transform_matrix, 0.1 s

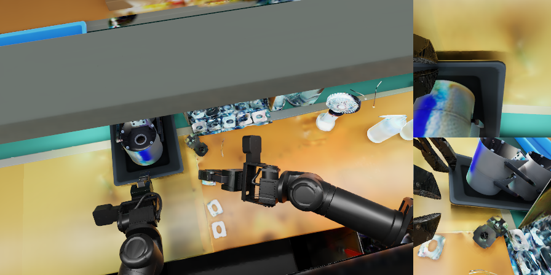R 363 63 104, 40 60 -69, 3 -77 -64, 23. L 393 246 48, 59 1 -81, 81 2 59, 7. Camera 177 87 991, 32 -6 -95, -19 -98 0
right matrix: 0.915 0.032 0.403 0.363 -0.236 -0.767 0.597 0.063 0.328 -0.641 -0.694 0.104; gripper: 0.023
left matrix: -0.024 0.809 0.587 0.393 1.000 0.021 0.012 0.246 -0.003 0.587 -0.809 0.048; gripper: 0.007

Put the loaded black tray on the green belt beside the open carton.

right matrix: 0.915 0.033 0.402 0.363 -0.235 -0.767 0.597 0.062 0.328 -0.641 -0.694 0.104; gripper: 0.024
left matrix: -0.026 0.808 0.588 0.426 1.000 0.025 0.010 0.246 -0.007 0.588 -0.809 0.046; gripper: 0.000
